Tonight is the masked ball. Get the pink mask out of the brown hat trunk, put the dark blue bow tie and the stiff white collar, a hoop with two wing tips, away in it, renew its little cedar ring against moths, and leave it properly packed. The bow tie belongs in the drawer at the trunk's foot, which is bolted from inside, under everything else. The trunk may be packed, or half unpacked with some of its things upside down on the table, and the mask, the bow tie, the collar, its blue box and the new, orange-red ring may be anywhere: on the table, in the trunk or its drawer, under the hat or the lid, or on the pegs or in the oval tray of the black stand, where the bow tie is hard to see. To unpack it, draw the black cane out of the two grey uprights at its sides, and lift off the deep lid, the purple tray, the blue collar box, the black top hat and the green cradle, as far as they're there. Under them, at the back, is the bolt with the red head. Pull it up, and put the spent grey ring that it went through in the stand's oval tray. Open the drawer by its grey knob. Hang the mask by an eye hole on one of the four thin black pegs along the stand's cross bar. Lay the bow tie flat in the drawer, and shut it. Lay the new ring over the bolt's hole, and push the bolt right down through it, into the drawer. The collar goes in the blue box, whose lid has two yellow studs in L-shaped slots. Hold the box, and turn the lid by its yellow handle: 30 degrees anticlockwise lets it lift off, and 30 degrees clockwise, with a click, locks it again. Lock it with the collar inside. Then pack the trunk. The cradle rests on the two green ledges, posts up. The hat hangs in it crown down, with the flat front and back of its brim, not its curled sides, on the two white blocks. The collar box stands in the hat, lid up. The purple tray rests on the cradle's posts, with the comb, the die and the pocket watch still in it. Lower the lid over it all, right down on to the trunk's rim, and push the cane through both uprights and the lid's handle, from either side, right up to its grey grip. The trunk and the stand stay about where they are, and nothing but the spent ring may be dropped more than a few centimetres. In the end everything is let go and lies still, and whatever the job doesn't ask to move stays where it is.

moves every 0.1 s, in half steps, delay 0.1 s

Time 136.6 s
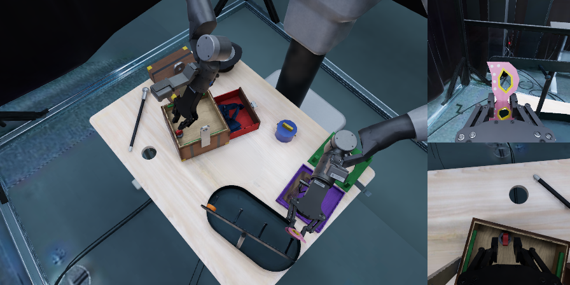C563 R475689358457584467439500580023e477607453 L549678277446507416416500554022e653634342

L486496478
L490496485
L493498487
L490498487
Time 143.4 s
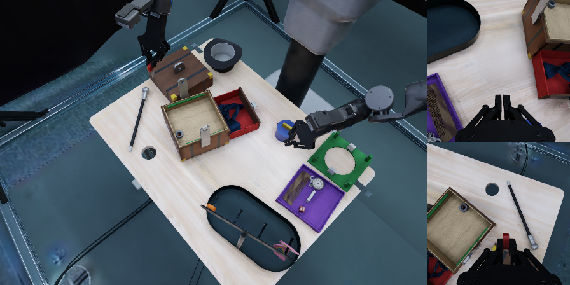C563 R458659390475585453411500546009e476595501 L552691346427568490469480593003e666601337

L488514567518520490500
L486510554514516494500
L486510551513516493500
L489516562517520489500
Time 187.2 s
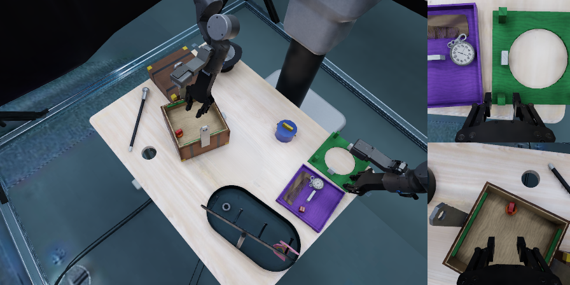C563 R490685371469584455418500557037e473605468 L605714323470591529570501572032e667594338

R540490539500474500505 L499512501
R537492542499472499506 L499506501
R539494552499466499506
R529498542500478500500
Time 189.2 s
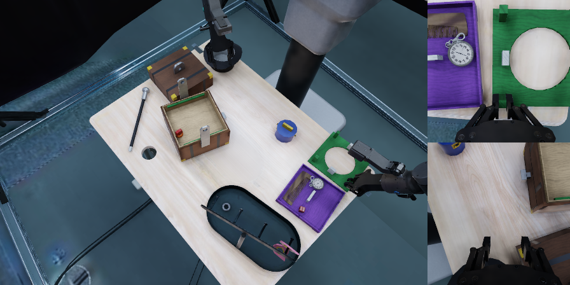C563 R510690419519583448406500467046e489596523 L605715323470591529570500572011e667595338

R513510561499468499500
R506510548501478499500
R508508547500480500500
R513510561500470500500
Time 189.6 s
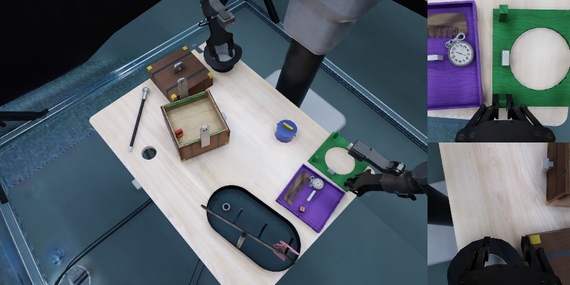C563 R513691429529582451414500448046e495596530 L605715323470591529570500572011e667595338

R508510549501480499500
R509510548500478500500
R515512562500468500500
R509510548501478499500
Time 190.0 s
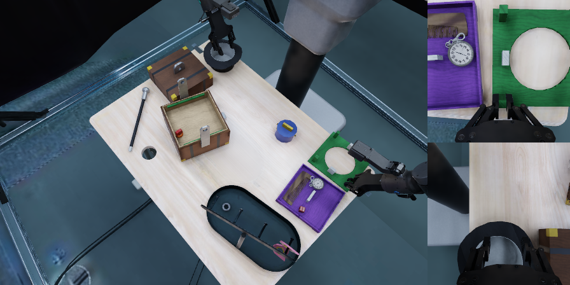C563 R516693440539582458427500432046e500596534 L605715323470591529570500572011e667595338

R508510544501480499500
R510508549500476500500
R508510549500478500500
R505506527500488500500e501492501
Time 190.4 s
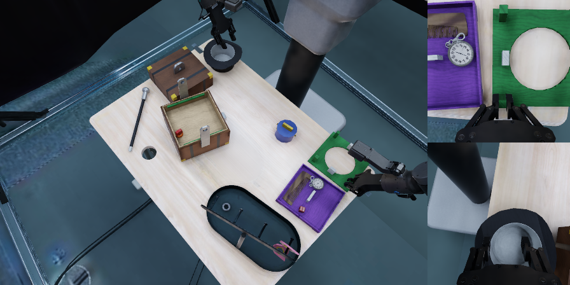C563 R518695450545582465439500421046e502595536 L605715323470591529570500572011e667595338

R503504523501490499500e499490499
R506504525501488499500
R503506525500488500500
R503504520500492500500
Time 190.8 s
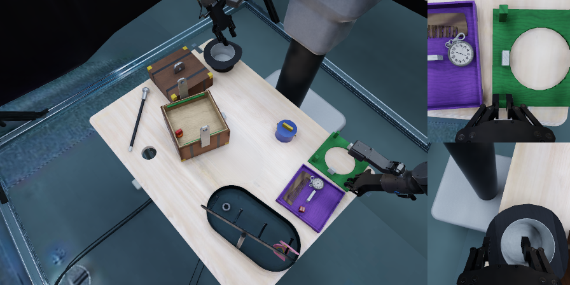C563 R519696454548582469445500416046e503594536 L605715323470591529570500572011e667595338

R503502517500494500500
R503502514500494500500
R503502514500494500500
R503502514501494499500
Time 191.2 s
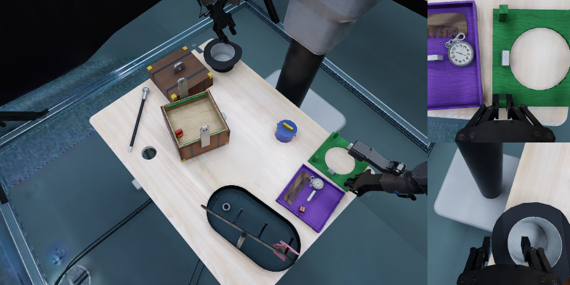C563 R519697457549582471450500414046e504594537 L605715323470591529570500572011e667595338

R503502514501494499500
R502502510
R501502504
hold
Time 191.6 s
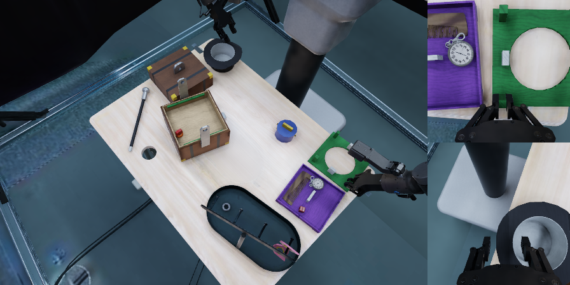C563 R519697459550582472452500412046e504594537 L605715323470591529570500572011e667595338

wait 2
L500480500
L500460500
L479434513499490501490
L459420533499482501490
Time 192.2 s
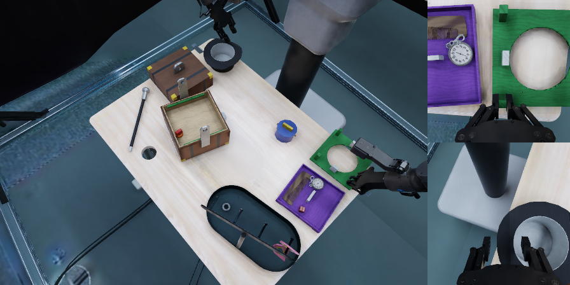C563 R520697459550582472452500412046e504594537 L605709324470591528567500574011e669592340

L435422546500474503490
L418432546500468503490
L417452536500470503490
L422466525499474501490
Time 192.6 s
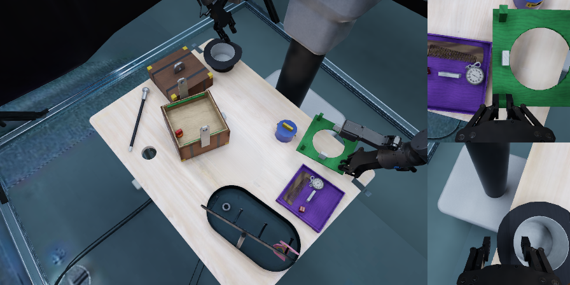C563 R520697459550582472452500412046e504594537 L591696332464591521549500587011e673588344

L428476519499478501490
L425478519500478503490
L425480519500476503490
L425482519499478501490
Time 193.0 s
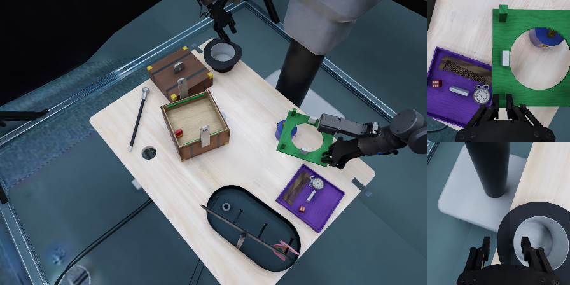C563 R520697459550582472452500412046e504594537 L577693335461591513532500595011e670591341

L427482521499478501490
L425480525500478503490
L427480526500478503490
L430478532499478501490
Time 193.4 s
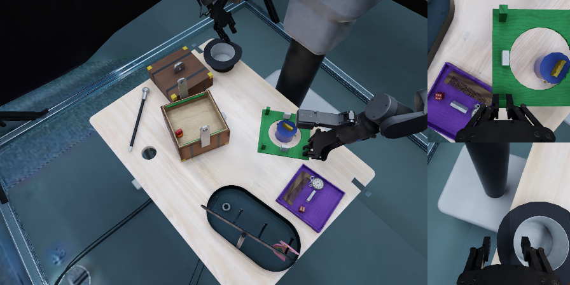C563 R520697459550582472452500412046e504594537 L563690339459591506514500599011e663597335

L433476540499480501490
L434474545500482503490
L438476549500480503490
L441478552499480501490e439562479
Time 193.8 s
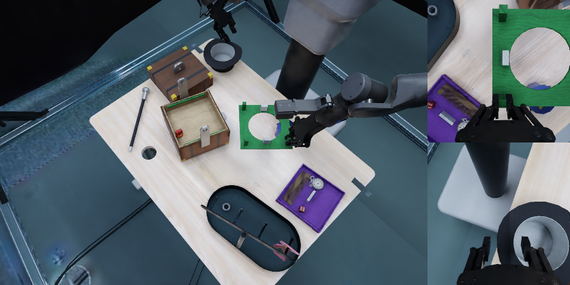C563 R520697459550582472452500412046e504594537 L551686346459591498496501600011e653605330

L444478557499482501490e432568484
L464486543501490501490
L464488543503488503490
L458488546500480503490
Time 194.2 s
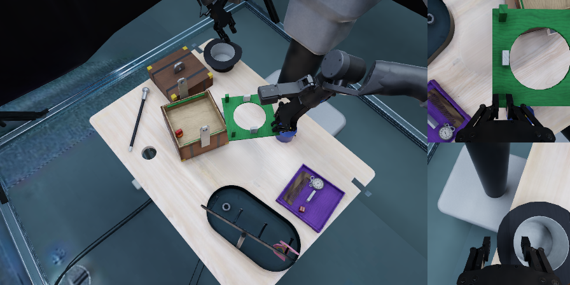C563 R520697459550582472452500412046e504594537 L543683354460591492484501599011e640615327

L448486561500480503490
L448488564501480501490
L447490560501480501490
L461494543501486501490
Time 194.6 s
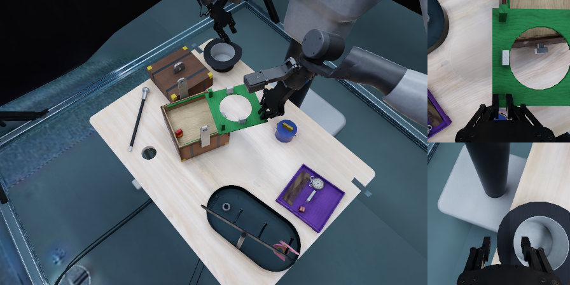C563 R520697459550582472452500412046e504594537 L533682367461591486467500594011e621620325

L468494530499490501490e412442481
L469496526497486500490e405424483
L466494509496494501490
L469498492
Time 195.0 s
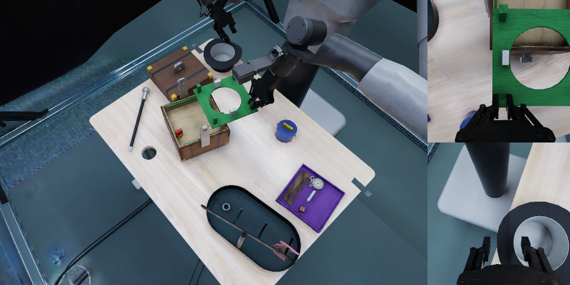C563 R520697459550582472452500412046e504594537 L527681372462591483461501592011e607614324

L456504479e470472499
L439506474e459468502
L447500474
L456502476
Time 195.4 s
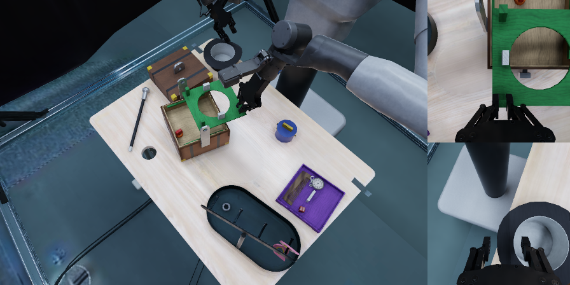C563 R520697459550582473452500412046e504594537 L517683367462591483461501592011e600609324

L456504482
L457502481e472482506
L463498486e475480503
L480498489
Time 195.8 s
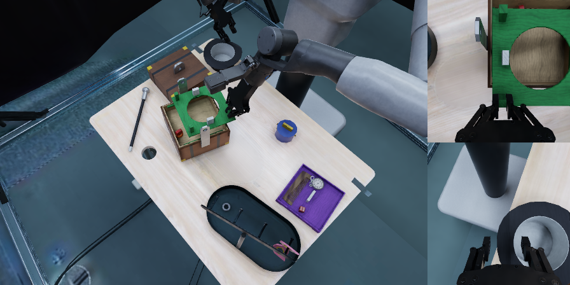C563 R520697459550582473452500412046e504594537 L510683364462591483461501592011e597608325

L484504493
L486508494
L486508494
L487508496
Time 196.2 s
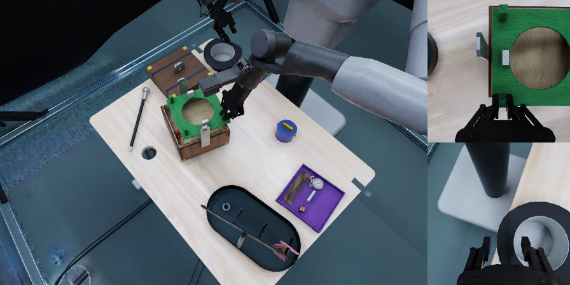C563 R520697459550582473452500412046e504594537 L508684363462591483460501592011e594607325

L487508496
L487508496e489492503
L490508496e489490503
L493502496
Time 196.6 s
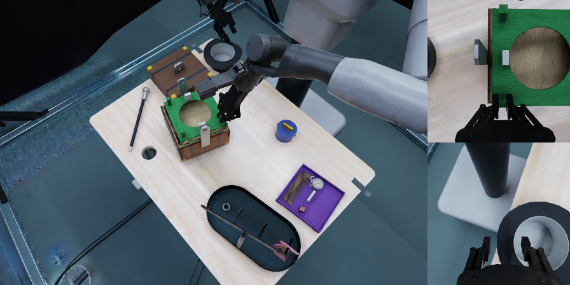C563 R520697459550582473452500412046e504594537 L505686362462591483461501592011e593607326

L496498499
hold
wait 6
L501500499499500493490
L501498499496500484490
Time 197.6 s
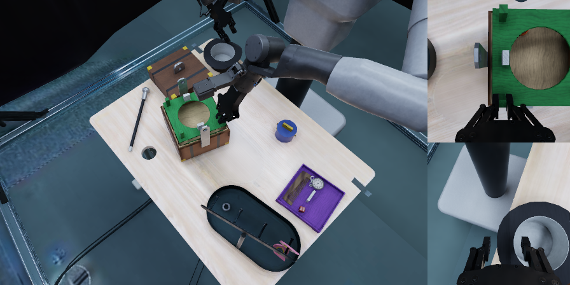C563 R520697459550582473452500412046e504594537 L506687362464592483461502592011e591606326

L499502499496500490490
L496508499
L501512499
L499510501
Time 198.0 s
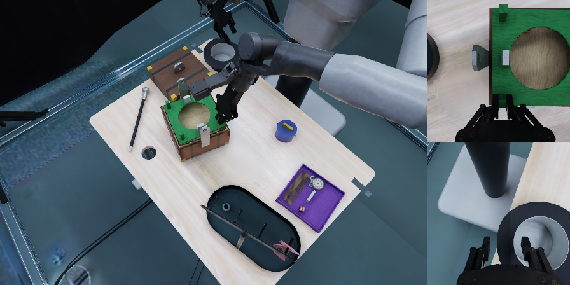C563 R520697459550582473452500412046e504594537 L505687361468593481461505592011e589606328

L493506504
L494510503500500503490
L500514503503500506490
L507516501
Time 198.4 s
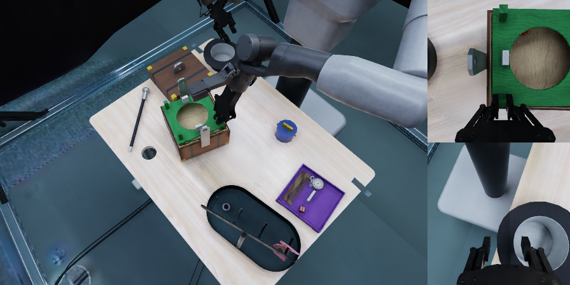C563 R520697459550582473452500412046e504594537 L503689362465592482461504592011e589607328

L507516499501500504490
L506516500503500506490
L508516500
L507510499501500501515
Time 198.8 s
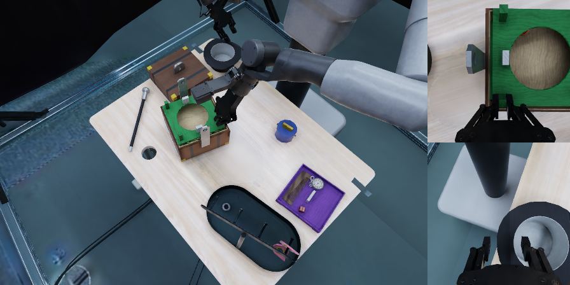C563 R520697459550582473452500412046e504594537 L504691362462591483460501592011e591608327

L506506500500500500515
L506506500500500500513
L504504499
L506504500
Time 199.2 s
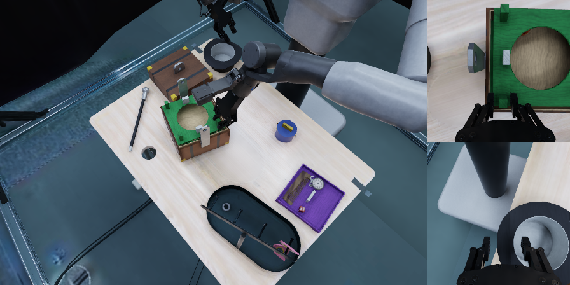C563 R520697459550582473452500412046e504594537 L504691362462591483460500592024e591609327

L504502499
L503502500
L503502500
L503504500
L503504500
L503502500
L503502500
L503502500
L503502500
L503502500
L503502500
L503502500
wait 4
L497498500
L494494500
L496494499500500500475
L494494500500500500475
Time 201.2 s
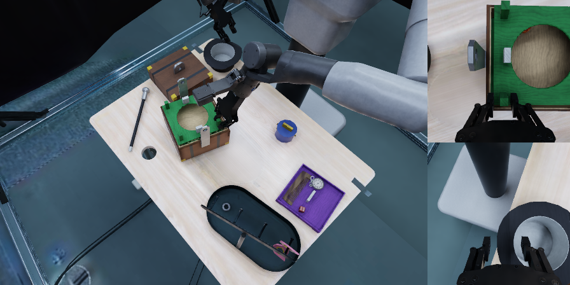C563 R520697459550582473452500412046e504594537 L504691362462591483460500592012e591609327

L494496500500500500486
L496496499499500501490
L497498500499500501490
L497498500500500500490
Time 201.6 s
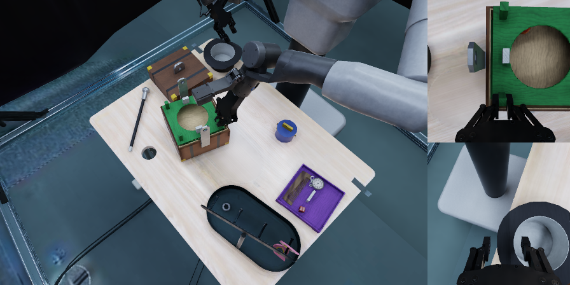C563 R520697459550582473452500412046e504594537 L504691362462591483460501592011e591609327

hold
L497498500
L497498500
L497498500
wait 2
L500502500501500504490
L503506500503500508490
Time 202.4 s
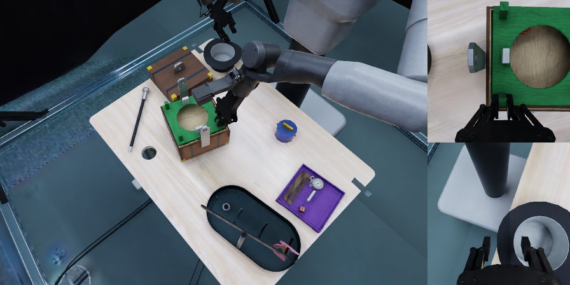C563 R520697459550582473452500412046e504594537 L504691362461591484461500592011e592609327

L510508498
L514506500
L508502500
L508502500
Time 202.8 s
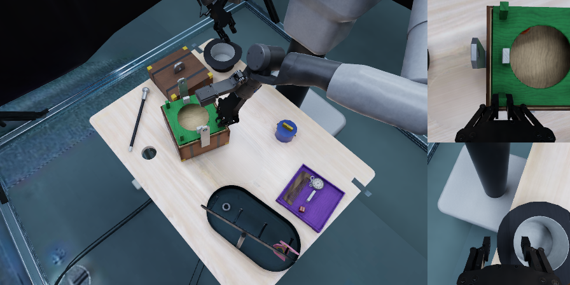C563 R520697459550582473452500412046e504594537 L505692362459590484461498592011e594609326

L506502500500500497490
L503504500
L500502500499500496490
L500502500497500494490
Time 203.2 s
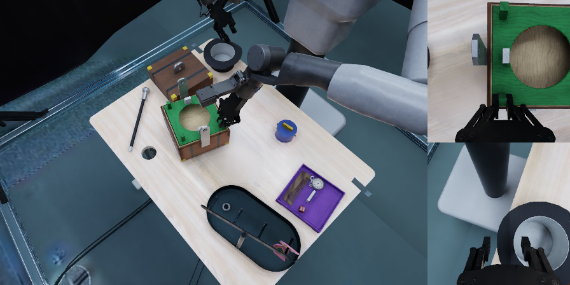C563 R520697459550582473452500412046e504594537 L506692362462591484460500592011e593609326

hold
hold
hold
hold
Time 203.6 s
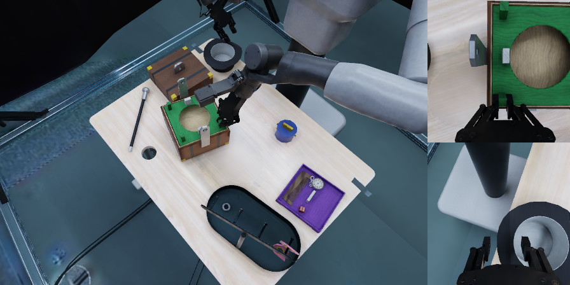C563 R520697459550582473452500412046e503594536 L506692362463591484461501592011e592609327

R499518501500498500500 L500500500500500500516
R499532501500496500500 L500500500500500500516
R499534504 L500500500500500500513
R500520503
R500516503
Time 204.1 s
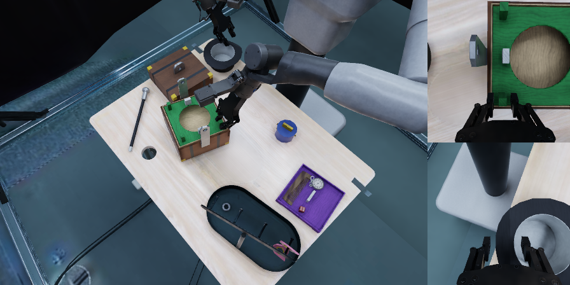C563 R519702459551582473453500412046e499595534 L506692362463591483461501592025e592609327

R501518501
R501518501
R501512501500498500500
R500510503
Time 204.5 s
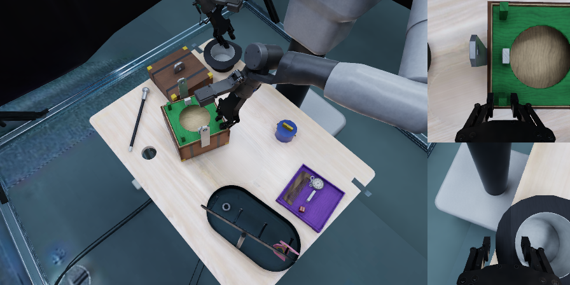C563 R519705459551582474453500411046e497596532 L506692362463591483461501592025e592609327

R501512501
R501514501
R501514501
R500510500
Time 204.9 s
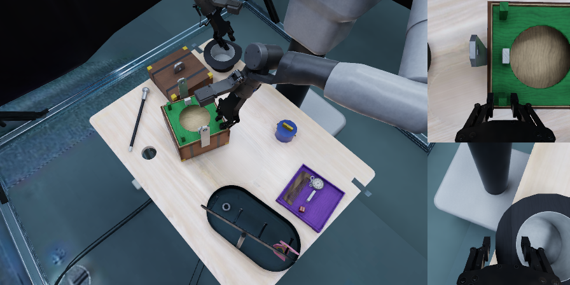C563 R519708459551582474454500411046e496596531 L506692362463591483461501592025e592609327

R501504501500500500460
R501500501500500500460
R501500501500500500467
R500500500500500500470
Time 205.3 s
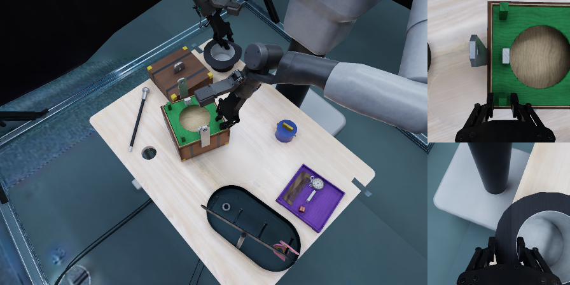C563 R519709459551582474454500411031e496596531 L506692362463591483461501592025e592608327

R500500500500500500470
R501500501500500500470
R501498501
R500500500
R501500499
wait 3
R500478500 L500474500
R500456500 L500448500
R497442477497494500490 L504448499499506504500
R498438459497488500490 L516466498500512506500
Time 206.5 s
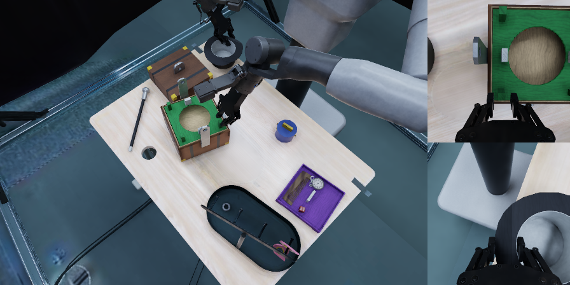C563 R520700458552582476456502410031e497595532 L507685362462591485463500593025e595606325

R497440452499486501490 L524478501501512504500
R498444448499490501490 L533490501500516506500
R498448442497492503490 L538504504500522506500
R499448441497492503490 L547514504501522504500
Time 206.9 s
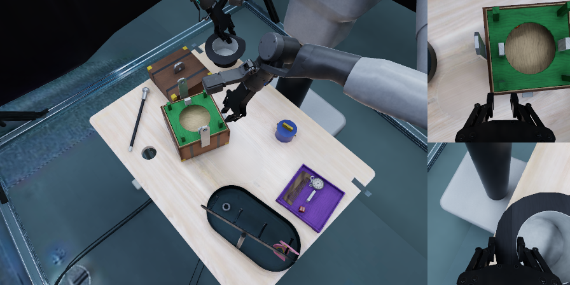C563 R520690448553582479462501408031e495596530 L513683363456589490476499597025e603604322

R497466460 L531510503501512501500
R497468458497500500490 L534510502501514501500
R498464448500506500490 L538510507501520504500
R495456436499506501490 L550516504501520504500
